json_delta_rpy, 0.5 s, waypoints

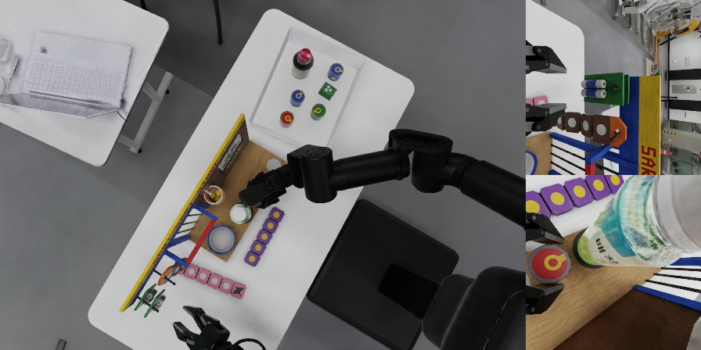R 557 -21 54, 26 42 -87, 85 -52 0, 51. L 563 341 225, 89 -3 -45, -3 -100 1, 40. Camera 523 4 1151, 4 -8 -100, -88 -48 0

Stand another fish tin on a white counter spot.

{"right": {"position": {"x": -6.5, "y": -33.9, "z": 58.9}, "rotation": {"roll": -0.6, "pitch": 0.6, "yaw": -1.4}, "grip": 0.54}}
